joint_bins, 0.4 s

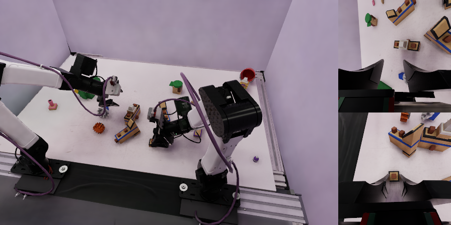R joints 29 84 23 9 -52 -47, 176 -77 23, -5 87 -48, 100 6 1, 31. L joints -25 81 44 -5 33 66, 315 98 107, 33 -75 -57, -85 2 -52, 61. Camera -346 -219 727, 70 11 -71, 15 -99 0

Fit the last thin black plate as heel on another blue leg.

128 128 128 128 128 128 54 116 114 106 164 118 164 168
